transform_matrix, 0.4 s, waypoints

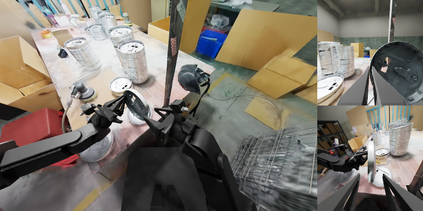R 348 54 175, 59 79 -16, 75 -61 -26, 53. L 432 176 161, 74 -62 28, -64 -77 1, 7. Base. Camera 215 27 461, 51 1 -86, -1 -100 -1
right matrix: 0.304 0.745 0.594 0.348 -0.031 -0.615 0.788 0.054 0.952 -0.258 -0.164 0.175; gripper: 0.053
left matrix: -0.214 -0.643 0.736 0.432 0.186 -0.766 -0.615 0.176 0.959 0.005 0.283 0.161; gripper: 0.007
base: 0.000 0.000 0.000

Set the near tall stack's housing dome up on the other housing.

right matrix: 0.304 0.742 0.598 0.356 -0.050 -0.614 0.788 0.064 0.951 -0.269 -0.150 0.179; gripper: 0.055
left gripper: 0.002
